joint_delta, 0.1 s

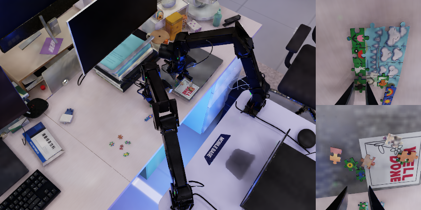R joints 21 116 91 -64 -1 119, 358 -155 62, -1 0 -100, -99 12 1, 24. L joints -38 144 131 -75 -2 64, 384 6 19, -1 1 -100, -98 21 1, 14. Camera -120 610 1219, 33 -43 -84, -79 -61 0

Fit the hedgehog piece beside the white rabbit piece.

R500500500500500500501 L500500500500500500496
